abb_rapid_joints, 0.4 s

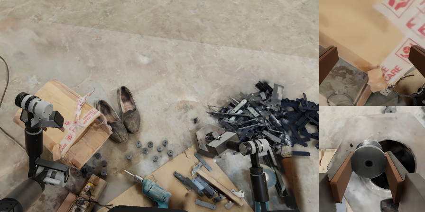R joints 124 -76 -104 -82 34 82 -23, 568 -276 130, 42 34 -84, 61 -79 -1, 30. L joints -127 -90 101 -111 -13 146 -21, 491 470 335, 2 -2 -100, 2 -100 2, 74. Camera 79 -25 1445, 45 2 -89, 7 -100 1
T_ROB_R: MoveAbsJ [123.6,-76.2,-104.5,-82.2,34.3,82.1,-22.5], vmax, fine, tool0;
T_ROB_R: g_MoveTo 30.0;
T_ROB_L: MoveAbsJ [-127.3,-90.0,101.2,-111.2,-13.5,145.7,-21.3], vmax, fine, tool0;
T_ROB_L: g_MoveTo 74.0;

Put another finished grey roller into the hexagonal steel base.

T_ROB_R: MoveAbsJ [119.8,-71.6,-101.6,-82.8,41.0,76.0,-29.3], vmax, fine, tool0;
T_ROB_R: g_MoveTo 19.9;
